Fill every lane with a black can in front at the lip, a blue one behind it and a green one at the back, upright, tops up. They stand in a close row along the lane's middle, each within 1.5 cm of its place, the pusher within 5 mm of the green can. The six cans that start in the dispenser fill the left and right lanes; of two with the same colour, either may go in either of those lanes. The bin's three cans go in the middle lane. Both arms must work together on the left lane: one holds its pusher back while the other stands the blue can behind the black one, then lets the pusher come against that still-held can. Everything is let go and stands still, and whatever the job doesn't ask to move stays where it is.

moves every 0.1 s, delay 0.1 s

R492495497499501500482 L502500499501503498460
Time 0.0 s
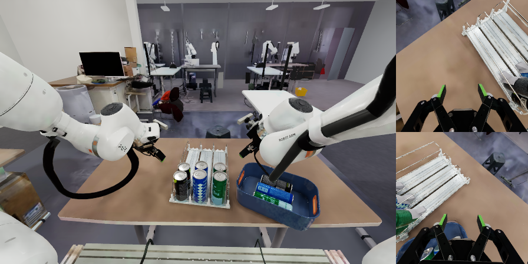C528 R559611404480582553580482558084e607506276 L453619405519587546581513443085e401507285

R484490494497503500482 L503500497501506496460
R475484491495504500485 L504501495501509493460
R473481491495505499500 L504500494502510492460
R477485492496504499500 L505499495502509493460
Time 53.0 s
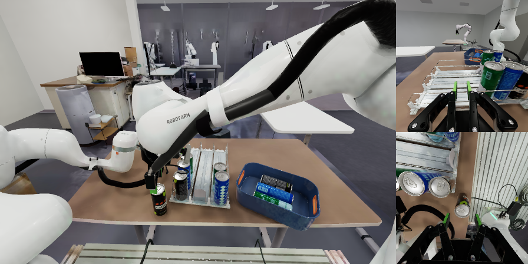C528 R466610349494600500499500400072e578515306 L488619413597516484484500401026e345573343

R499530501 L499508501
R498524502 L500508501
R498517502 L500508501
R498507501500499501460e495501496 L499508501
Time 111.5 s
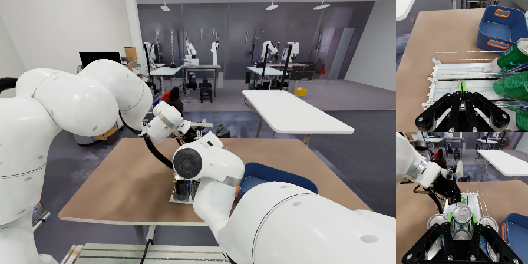C528 R508604393512550586599499486053e554542241 L516627421570571490486500401001e434525328

R499506502
R498507501
R498508501
R499505501
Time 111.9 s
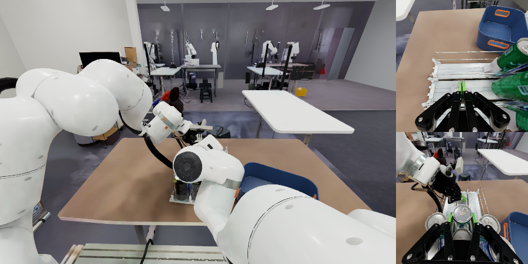C528 R508606393512550586599499486053e553542241 L516627421570571490486500401001e434525328

R499502502501500501514
R499500502501499501507
R499500501501499501507
hold
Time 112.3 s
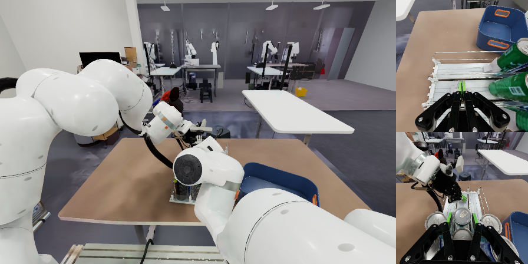C528 R508607393512549586599500487059e552544241 L516627421570571490486500401001e434525328

hold
hold
hold
hold
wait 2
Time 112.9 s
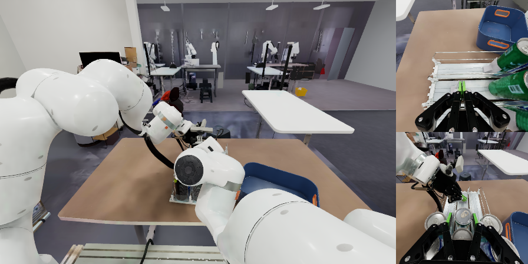C528 R508607393511549586599500487059e552544241 L516627421570571490486500401001e434525328

hold
R499492496 L500500498498501503500
R499483491 L499501497496502507500
R498474482 L498501495494503512500
R498473475 L498502494493503514500
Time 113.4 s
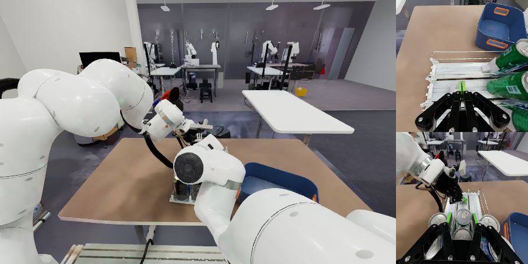C528 R507604392511549587599501487059e553543239 L516627421566574487485496401001e434526328

R500483482 L498501496495502510500
R511488483497498499500 L498501498496502509500
R520489482495496499500 L496501496495502511500
R520487477494495500500 L498500495494502512500
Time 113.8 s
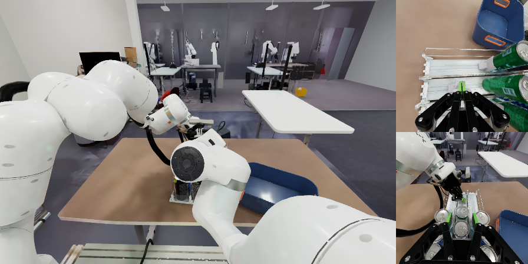C528 R507596385511550586599500488059e561541233 L515627419554581479482486402001e437528330

R522490475493494500500 L498501496494502511500
R526490480493494499500 L497502496494502512500
R528491480492493500500 L497501497495502512500
R526491478492493500500 L498500497495502512500
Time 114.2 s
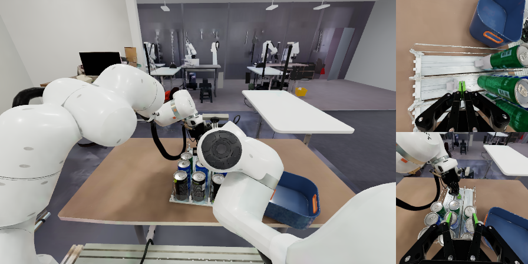C528 R518591375503558581600499497059e581532228 L514628416537588469483473405001e442533333

R527491477493493499500 L496500496494502512500
R527491479493494499500 L496501497494503512500
R528491479493494500500 L497500496495502510500
R528491478493493499500 L497501495496501509500
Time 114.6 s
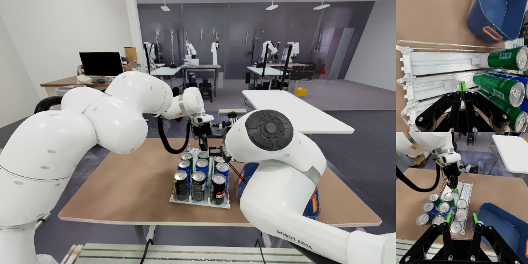C528 R527587368496565576600499506059e598528226 L513628414522589461484464408001e446539336

R527491478493493499500 L497500494497502508500
R526491478493494500500 L496500488498501506500
R527491479492493500500 L496500481499500504500
R518495486495495500500 L496500485
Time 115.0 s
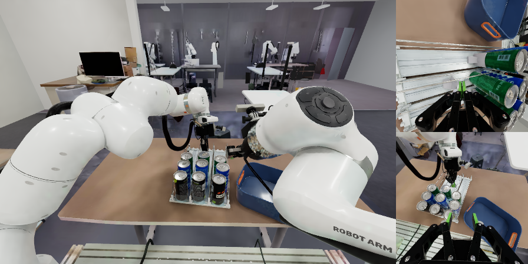C528 R539582358489573568599500516059e618532222 L513628409512589456487457411001e448543337

R511498490497497500500 L496499486
R509499494498498498500 L496499485
R509498496 L496494488
R503498496 L497488495
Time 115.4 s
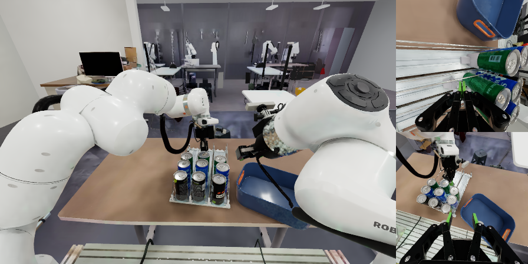C528 R544581355486576564598500521059e626536220 L512627403511589456487457411001e447537333

R500501498 L497482502
R501502500 L497480501
L496473502e491495503
L494467502e489495504
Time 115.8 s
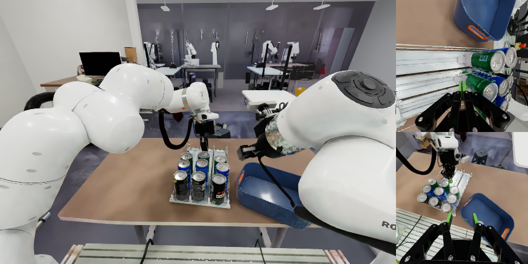C528 R545581354486576563598500521059e628537220 L512619403511589457487458410001e445535331

L494469503
L492471503501500500540
L492472503502500499540
L488467503503500498540
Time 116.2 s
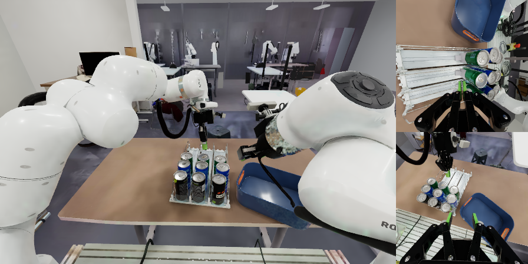C528 R545581354486576563598500521059e628537220 L510606405512590458487459410007e441532331

L480470503508499496540
L475477503513499494540
L479487499510499495540
L481490498509499495532
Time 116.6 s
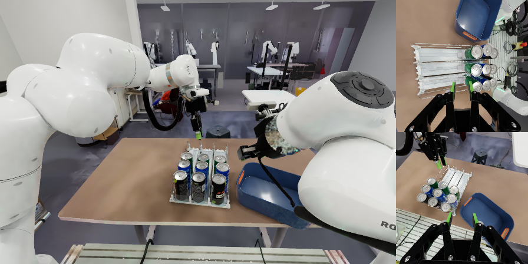C528 R545581354486576563598500521059e628537220 L503593407519593470485472405040e433522323

L484493504510499495524
L481490500510499494516
L485493497505500497507
L491498499505500498500
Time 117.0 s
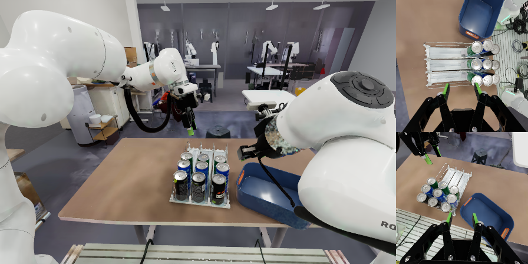C528 R545581354486576563598500521059e628537220 L496588408527595482485486402068e423514314

L494499501505500499500
L490494499505500498500
L488494498504500498500
L493498499504500498500
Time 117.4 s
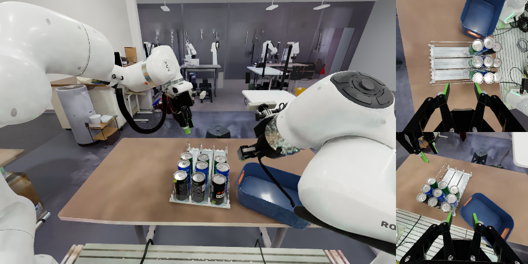C528 R545581354486576563598500521059e628537220 L494587409530595488485492401067e419512310

Re497502497 L495501498
Re497503497 L495498499502500499500
L493497500503500499500
L493498499503500499500
